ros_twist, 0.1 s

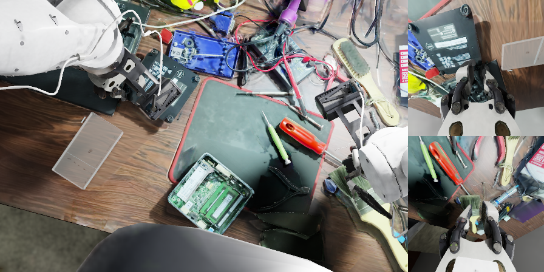R 398 -216 97, 22 0 -98, 65 -75 15, 21. L 412 213 44, -8 -16 -98, -89 46 0, 10. Camera 184 5 1008, 18 5 -98, 26 -97 0

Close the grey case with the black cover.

right_twist: {linear: {x: 0.000, y: 0.000, z: 0.000}, angular: {x: 0.00, y: 0.00, z: 0.00}}
right_gripper: {position: 0.022}
left_twist: {linear: {x: -0.063, y: -0.055, z: 0.100}, angular: {x: 0.00, y: 0.00, z: 0.00}}
left_gripper: {position: 0.000}
